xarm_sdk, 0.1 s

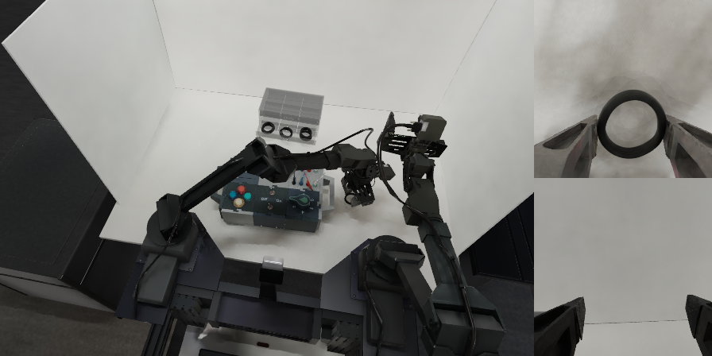R 293 -285 373, 100 4 -3, 4 -100 -6, 67. L 246 -215 47, -1 0 -100, -91 -41 1, 42. Camera -340 -30 976, 55 9 -83, 16 -99 0
right.set_servo_cartesian([292.9, -284.6, 373.2, -114.5, -86.1, -63.1])
right.set_gripper_position(850)
left.set_servo_cartesian([246.1, -215.1, 46.6, 179.5, 0.3, -66.0])
left.set_gripper_position(528)

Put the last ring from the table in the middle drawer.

right.set_servo_cartesian([292.9, -284.5, 373.2, -113.4, -86.2, -64.1])
left.set_servo_cartesian([288.1, -204.0, 81.6, 179.4, -1.8, -62.1])
left.set_gripper_position(309)
